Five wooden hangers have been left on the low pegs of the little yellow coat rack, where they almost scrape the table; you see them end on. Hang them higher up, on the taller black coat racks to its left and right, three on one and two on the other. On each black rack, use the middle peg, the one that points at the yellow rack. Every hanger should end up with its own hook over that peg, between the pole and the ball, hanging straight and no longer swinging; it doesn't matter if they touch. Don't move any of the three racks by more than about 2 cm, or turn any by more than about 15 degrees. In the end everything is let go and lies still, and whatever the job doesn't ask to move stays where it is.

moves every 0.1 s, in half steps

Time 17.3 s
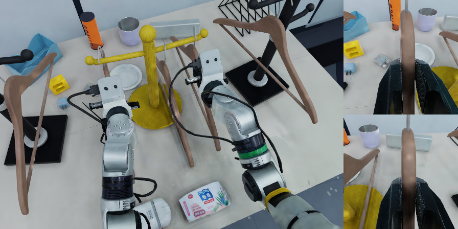C559 R517633370472531591596500530012e549628289 L462631352469531590595505531012e476627267

R543476516503496505490 L447478483
R548468513503494505490 L445478481
R553468506501492504490 L443478476503504497490
R545438489503484505490 L453450462503516497490
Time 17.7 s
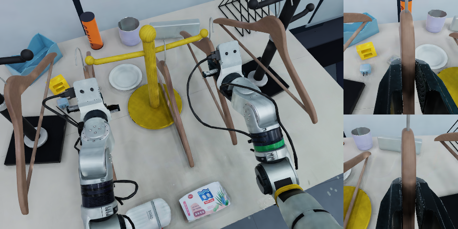C559 R528628372469530590595500532012e556625291 L450627347471531590596504529012e468625264

R539414475502476507490 L464420449503526497490
R538404466501474504490 L472398443503532497490
R532402464500474506490 L481398442503534497490
R518424470500478506490 L491418455504528495490
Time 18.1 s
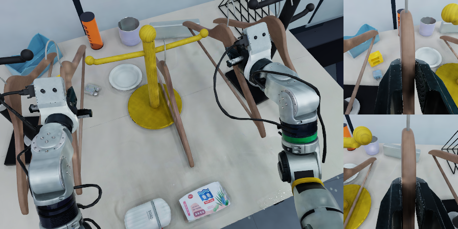C559 R537613368458530586590500543012e565619294 L443612337486531594599505514012e457619259

R515444478500484506490 L490438465504520495490
R502472486501488504490 L501468484502514494490
R500482494501494504490 L498482493503506497490
R497488497 L499492497
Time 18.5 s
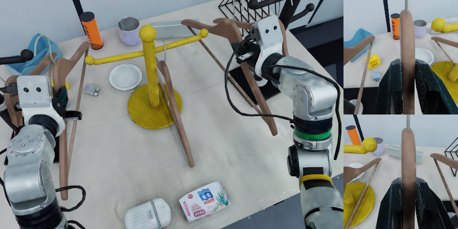C559 R538609366454530583588501548012e568616294 L443607334493531595600503506012e454615257

R496490499 L496492499
R498490499 L496492499
R498490499 L494492498
R498490499 L496492499
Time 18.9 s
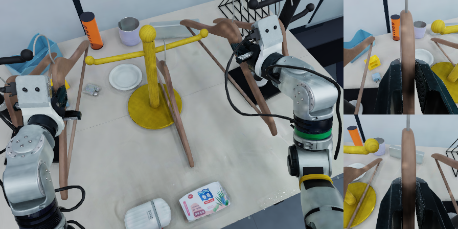C559 R538608366453530583587502549012e568615294 L443606334493530595600503506012e454615257

R500492500 L496496499
R500494500
hold
hold
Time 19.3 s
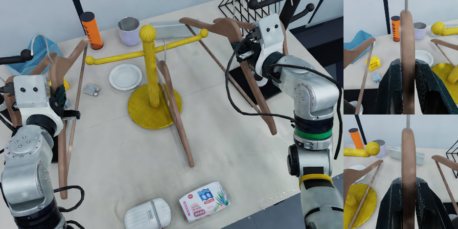C559 R537608366453529583587503549012e568615294 L443606334493529595600502506012e454614256

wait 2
R516500503 L480500496497498501490
R532498506499496502490 L461500492495496503490
R547504517 L447506488495496503490
R547514523 L450512486
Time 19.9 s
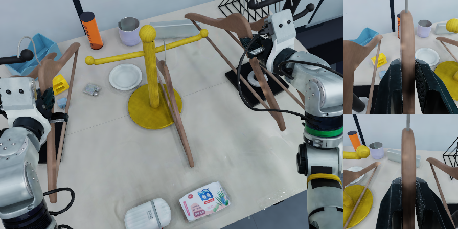C559 R543606367451528583586503550012e572613294 L436606332492531595600502508012e452613254

R547528525 L457522484
R554532527 L459530483
R566532523 L475532486
R576536519 L483526488
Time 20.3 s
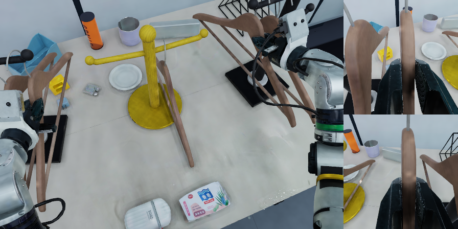C559 R552609371450527582586505551012e576611293 L430612329492532594600502508012e450614251

R565540514 L492512493501498503514
R544542512 L497502497501498503513
R524532505497502497514 L498502499499498502511
R514518502497502497513 L498506499
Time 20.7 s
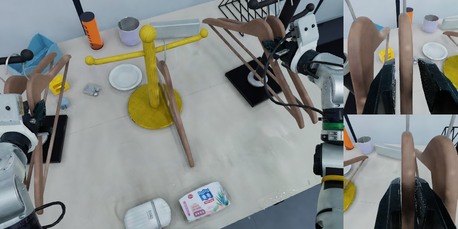C559 R559613373450527582586505551018e578611292 L429612329492530595600503508024e450615250

R508512500497502497511 L498506499
R506514500 L498506499
R506512500 L500506500
R504512499 L500506500
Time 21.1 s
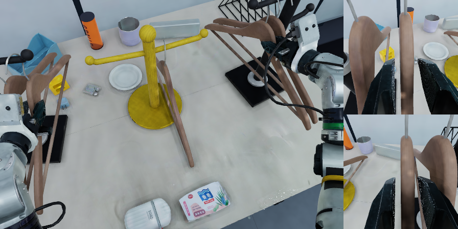C559 R559614373450527582586504551024e578611292 L429612329491531595600504508024e450615250

R504512499 L500504500
R504510499 L502500494
R503508499 L501498490
R512498481 L501494484
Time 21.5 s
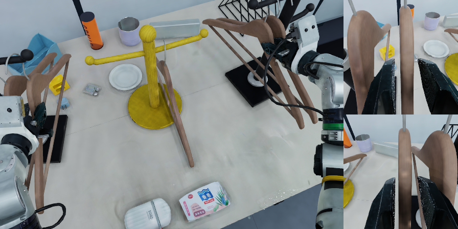C559 R560615372451530582586504550024e579611291 L429613328491532594600504508024e450616249

R523490461 L500488479
R527472441 L501486477
R523460432505498504500 L503486476
R513464445505496506500 L502490482
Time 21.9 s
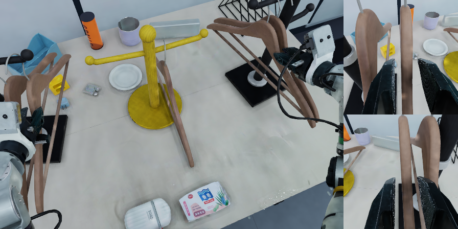C559 R566614363453532582587503549024e585615286 L429612324491532594600504508024e449616246

R481472452506496506500 L501490484
R452488453505498506500 L502490482
R438496449 L500490481
R435500461504502501506 L502492482
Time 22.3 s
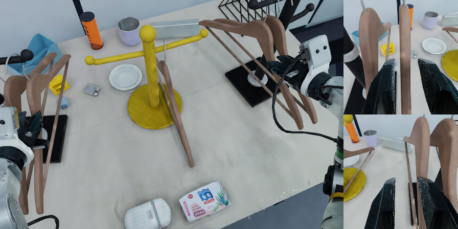C559 R558613356452529583587503550025e584621284 L429611321491532594600504508024e448617244

R431512474502504501506 L500492481
R424522481500506500500 L500494479
R450512486 L500494485
R449514490503506499500 L500496485
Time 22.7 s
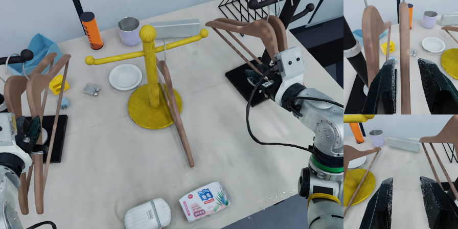C559 R547616352454529584588503547029e575627286 L430611319491532594600504508024e448617242

R441522494501506496500 L499498483
R421530492501506498500e444530499 L500500479
R447522496501506496500 L498496485
R437520493503504499500 L498496485
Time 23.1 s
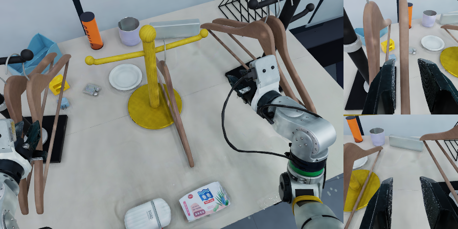C559 R537620352459529587591502542029e567631285 L430611316491531594600504508024e448619240

R429524492503504499500 L499500483
R417532491501504498500 L500504481
R448520498503508497500 L500500485
R444522497501506496500 L500500487
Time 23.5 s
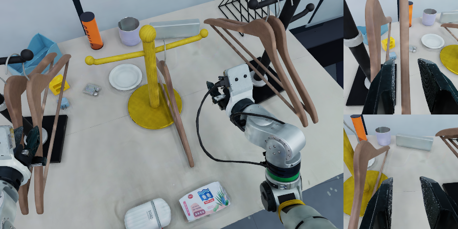C559 R525623350462528588592501540029e558635283 L430612313491531595600504508024e448620237

R434528496501506496500 L500500487
R420534494501506496500 L498502485
R437524495 L499500489
R447522496501506496500 L499500489
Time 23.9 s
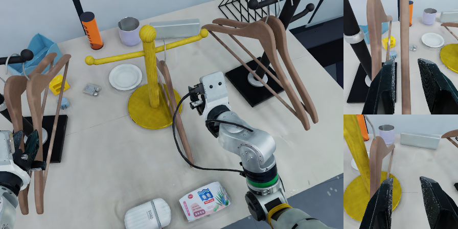C559 R515628350465528590593499536029e551637281 L430613311491531595600504509024e448621236

R451522495 L500502492
R449520495501504498500 L500502492
R452512493 L500500494
R461508496503502499500 L500502494
